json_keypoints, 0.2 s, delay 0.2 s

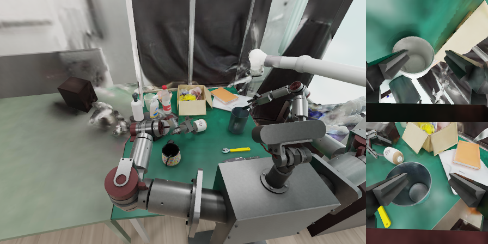R 686 -296 208, 49 51 -71, 72 -69 0, 81. L 694 74 64, 69 -48 -54, 72 37 59, 73. Camera -253 277 1004, 72 -9 -69, -13 -99 -1
{"right": {"points": [627.8, -356.7, 293.2, 649.6, -261.0, 207.6, 722.6, -330.9, 207.8]}, "left": {"points": [611.2, 131.1, 129.6, 727.5, 90.8, 91.8, 660.2, 56.5, 36.8]}}

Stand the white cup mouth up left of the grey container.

{"right": {"points": [627.4, -355.2, 292.0, 648.3, -259.1, 206.4, 722.4, -329.5, 206.5]}, "left": {"points": [608.6, 127.3, 129.8, 724.9, 86.6, 92.0, 657.1, 52.1, 37.0]}}
